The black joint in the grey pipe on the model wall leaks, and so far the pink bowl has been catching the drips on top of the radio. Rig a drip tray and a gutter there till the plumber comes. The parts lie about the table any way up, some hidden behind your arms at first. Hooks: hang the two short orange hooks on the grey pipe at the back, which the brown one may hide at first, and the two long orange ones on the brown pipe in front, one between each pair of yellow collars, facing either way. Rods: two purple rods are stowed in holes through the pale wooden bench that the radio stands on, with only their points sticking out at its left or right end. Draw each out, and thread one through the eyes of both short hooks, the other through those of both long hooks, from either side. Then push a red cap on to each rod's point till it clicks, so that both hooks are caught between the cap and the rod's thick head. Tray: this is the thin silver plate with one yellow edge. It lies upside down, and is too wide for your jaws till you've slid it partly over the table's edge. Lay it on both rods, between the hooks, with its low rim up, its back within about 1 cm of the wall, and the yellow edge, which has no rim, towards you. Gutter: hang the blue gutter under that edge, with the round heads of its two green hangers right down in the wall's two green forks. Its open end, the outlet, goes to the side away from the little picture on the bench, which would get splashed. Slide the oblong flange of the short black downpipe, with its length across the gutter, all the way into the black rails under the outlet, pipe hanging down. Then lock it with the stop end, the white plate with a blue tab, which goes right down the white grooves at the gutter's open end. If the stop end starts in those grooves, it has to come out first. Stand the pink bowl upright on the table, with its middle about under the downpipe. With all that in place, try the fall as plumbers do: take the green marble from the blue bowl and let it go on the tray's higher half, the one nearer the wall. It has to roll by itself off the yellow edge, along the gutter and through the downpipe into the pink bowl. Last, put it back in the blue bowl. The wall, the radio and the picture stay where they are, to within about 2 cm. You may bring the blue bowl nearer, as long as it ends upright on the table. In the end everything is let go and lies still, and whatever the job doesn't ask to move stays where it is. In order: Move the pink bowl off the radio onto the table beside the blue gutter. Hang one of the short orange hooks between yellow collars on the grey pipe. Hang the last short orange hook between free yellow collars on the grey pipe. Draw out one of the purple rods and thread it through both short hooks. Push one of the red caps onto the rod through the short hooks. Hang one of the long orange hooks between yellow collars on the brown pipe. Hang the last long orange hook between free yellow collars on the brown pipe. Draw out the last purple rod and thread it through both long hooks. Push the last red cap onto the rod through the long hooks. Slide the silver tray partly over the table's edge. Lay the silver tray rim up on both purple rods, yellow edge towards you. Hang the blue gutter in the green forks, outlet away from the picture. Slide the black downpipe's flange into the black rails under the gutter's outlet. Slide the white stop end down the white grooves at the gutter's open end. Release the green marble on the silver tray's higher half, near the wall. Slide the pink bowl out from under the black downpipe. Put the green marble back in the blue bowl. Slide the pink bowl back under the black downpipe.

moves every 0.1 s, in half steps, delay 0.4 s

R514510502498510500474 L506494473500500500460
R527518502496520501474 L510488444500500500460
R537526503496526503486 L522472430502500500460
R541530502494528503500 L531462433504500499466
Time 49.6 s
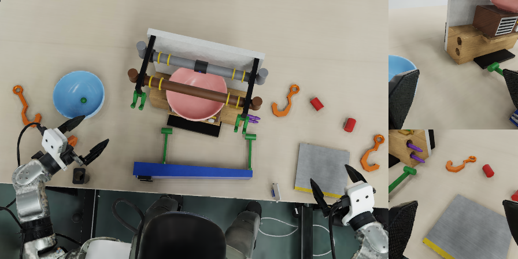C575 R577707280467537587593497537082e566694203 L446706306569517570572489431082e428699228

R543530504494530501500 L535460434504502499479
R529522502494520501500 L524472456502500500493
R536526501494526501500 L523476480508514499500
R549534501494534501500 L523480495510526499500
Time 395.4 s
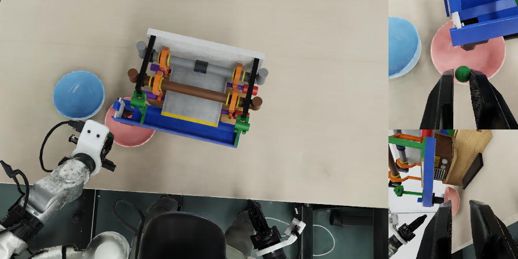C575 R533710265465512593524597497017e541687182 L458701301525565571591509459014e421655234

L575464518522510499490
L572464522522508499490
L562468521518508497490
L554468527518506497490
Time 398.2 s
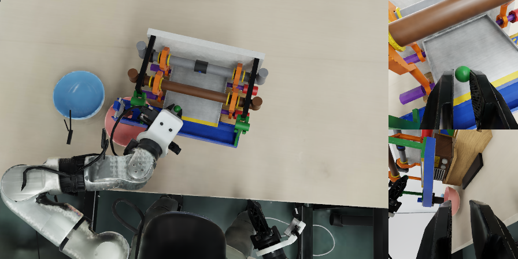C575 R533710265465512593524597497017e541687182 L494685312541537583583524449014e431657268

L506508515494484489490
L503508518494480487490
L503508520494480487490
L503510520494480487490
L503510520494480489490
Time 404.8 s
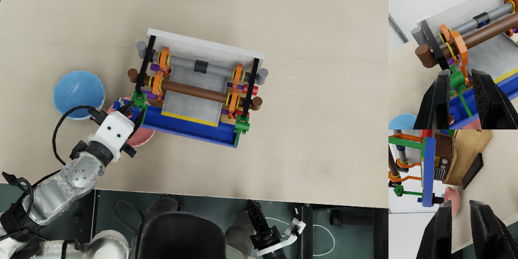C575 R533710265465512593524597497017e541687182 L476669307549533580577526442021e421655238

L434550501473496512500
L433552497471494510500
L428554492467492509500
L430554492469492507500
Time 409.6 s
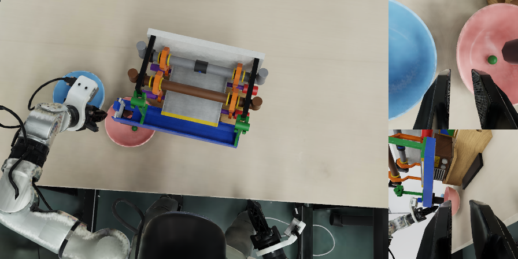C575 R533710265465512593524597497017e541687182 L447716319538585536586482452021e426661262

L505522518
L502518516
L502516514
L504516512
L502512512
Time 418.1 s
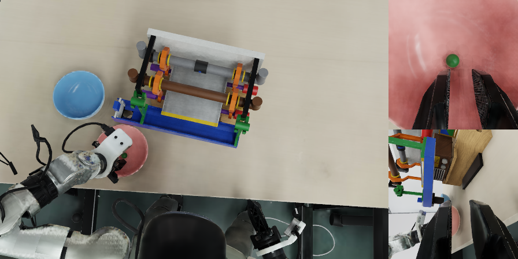C575 R533710265465512593524597497017e541687182 L458728292529591528572499430021e422659252

L499510504
L502514502
L505518503
L503512506
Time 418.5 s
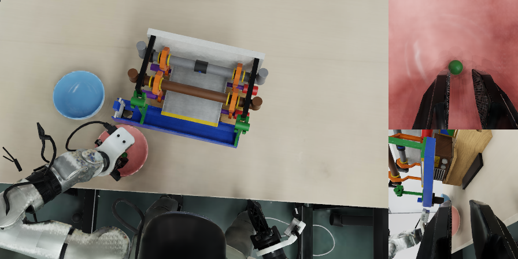C575 R533710265465512593524597497017e541687182 L459731294529591530572500431021e423661254

L497504507
L496502503
L496502501500500500485
L496502501500500500485
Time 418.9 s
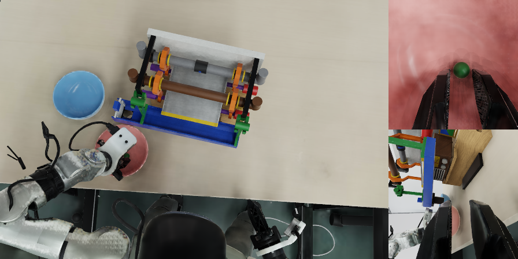C575 R533710265465512593524597497017e541687182 L460733295529591529572499431021e423662256

L498500500500500500492
L498500498500500500493
L498500498500500500493
hold
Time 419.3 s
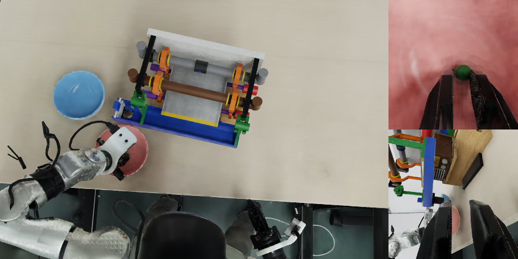C575 R533710265465512593524597497017e541687182 L459733295529591529572499431015e423663256

hold
hold
hold
L495484495
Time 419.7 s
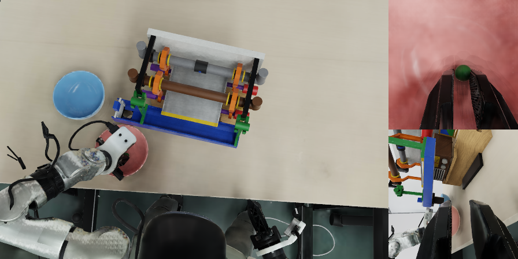C575 R533710265465512593524597497017e541687182 L459733295529591530572499431015e423662255

L490468489
L488448484
L491438481
L480434489500504500490
L471436498499506504490
L455450523499506510490
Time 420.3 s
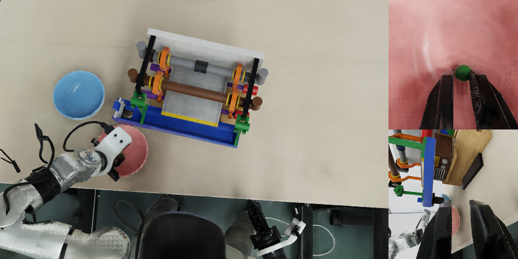C575 R533710265465512593524597497017e541687182 L456729294527591530573501432015e422659252

L443462540500506516490
L435468554503504518490
L455476541504504514490
L454478545504504516490
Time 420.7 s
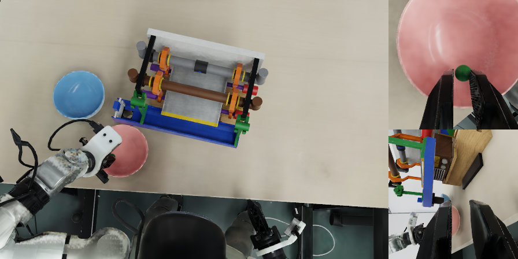C575 R533710265465512593524597497017e541687182 L451718293527592528571501429015e422656246

L451476552503506518490
L441472565505506521490
L453476549504502516490
L457484555505504520490
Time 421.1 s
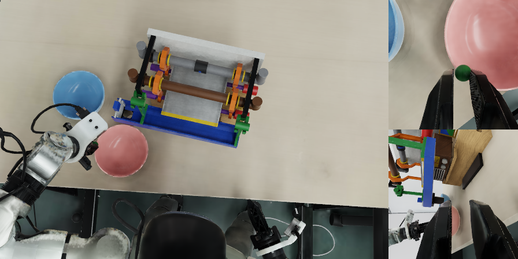C575 R533710265465512593524597497017e541687182 L442715299520594527568507427015e422656249

L461490566505508523490
L458492573506508527490
L468508573505506532490
L486522575505508536490
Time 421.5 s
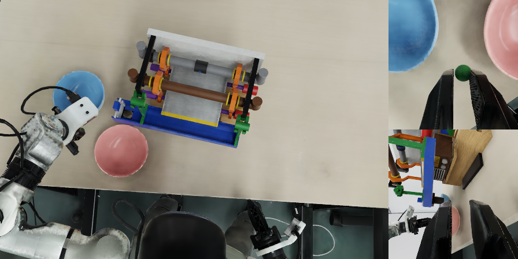C575 R533710265465512593524597497017e541687182 L434712308511596526565513425015e424658255

L499524563504508530490
L495524553506504527490e533532544
L501528550505504523490e536536541
L502532544506502515490
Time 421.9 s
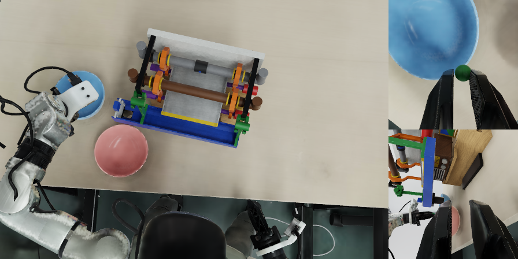C575 R533710265465512593524597497017e541687182 L431715320496596526556524421015e428662264

L491524536507500507490
L491514522506500501490
L495512521506500499490
L499512520506500499490
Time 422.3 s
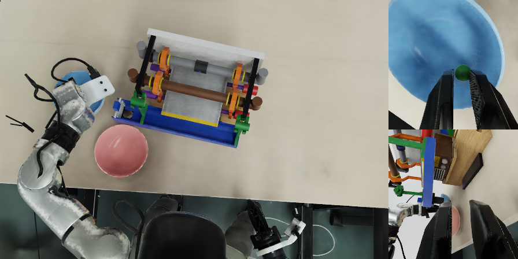C575 R533710265465512593524597497017e541687182 L432723327484595526549531418015e434668272

L499516520506500499490
L498508516506502499490
L500504516
L502504516
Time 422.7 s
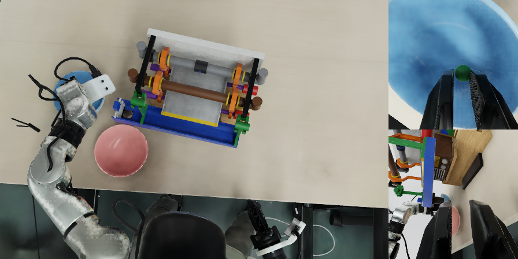C575 R533710265465512593524597497017e541687182 L430728329483595527549532419015e436671274

L502506516
L500506516
L500506516
L500500514
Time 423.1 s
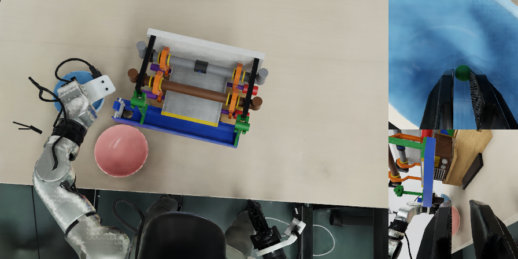C575 R533710265465512593524597497017e541687182 L429731330483595527549532419015e437674275

L503498510
L505498505
L505498505502502502514
L507498505502502500514
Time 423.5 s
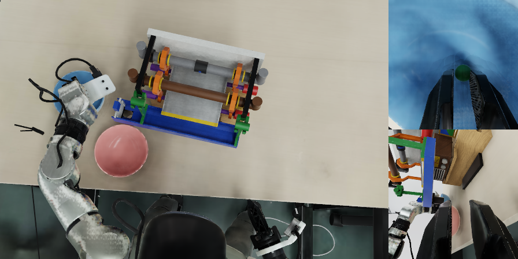C575 R533710265465512593524597497017e541687182 L429733332483594528549533419015e439675276

L505498503500500500511
L508502499
L508502499
L508502501
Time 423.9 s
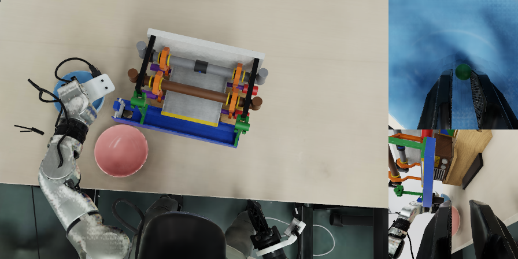C575 R533710265465512593524597497017e541687182 L428732333482593531549536420026e439675276

L508502501
L506502501
L506502501
L504502501
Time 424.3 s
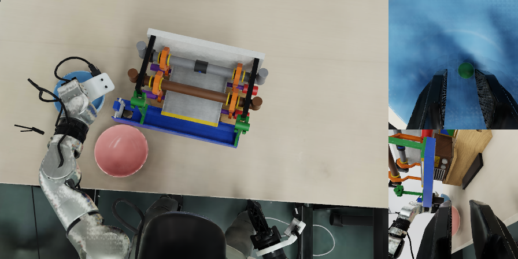C575 R533710265465512593524597497017e541687182 L428732333482594530550534420027e439675276

L504502501
L504502501
L506502501
L506502501
L506502501
L507486495
L511472490
L513456490
L507446491
L508434487504498501492
